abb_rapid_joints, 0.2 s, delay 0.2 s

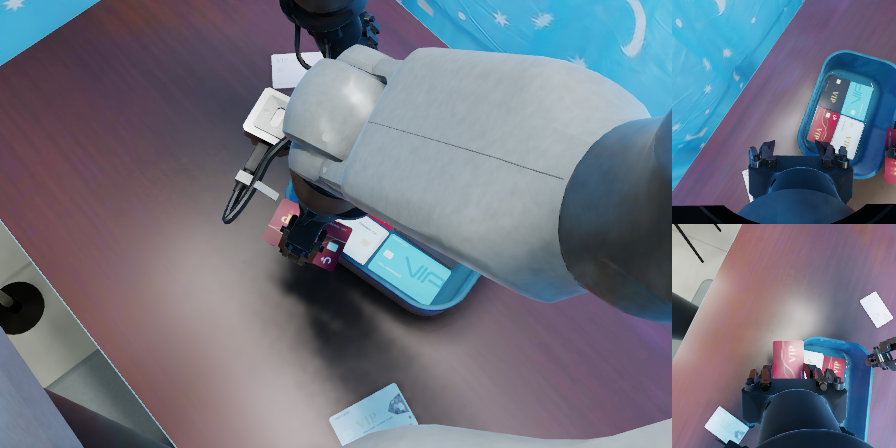R joints 45 74 -110 108 62 -27 -20, 340 12 110, -4 19 -98, 91 40 4, 53. L joints 137 67 -67 -92 -104 32 -4, 493 93 111, 18 -17 -97, -82 -57 -5, 71. Camera 174 -230 846, 24 29 -93, 76 -65 0
T_ROB_R: MoveAbsJ [44.9,74.5,-109.6,107.5,62.4,-27.3,-20.1], vmax, fine, tool0;
T_ROB_R: g_MoveTo 52.8;
T_ROB_L: MoveAbsJ [137.2,66.9,-67.4,-91.6,-104.2,32.0,-3.8], vmax, fine, tool0;
T_ROB_L: g_MoveTo 71.3;

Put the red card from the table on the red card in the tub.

T_ROB_R: MoveAbsJ [42.5,77.4,-108.4,93.5,64.7,-26.4,-24.3], vmax, fine, tool0;
T_ROB_R: g_MoveTo 41.8;
T_ROB_L: MoveAbsJ [140.7,60.3,-60.5,-82.9,-109.5,29.5,-0.2], vmax, fine, tool0;
T_ROB_L: g_MoveTo 81.9;
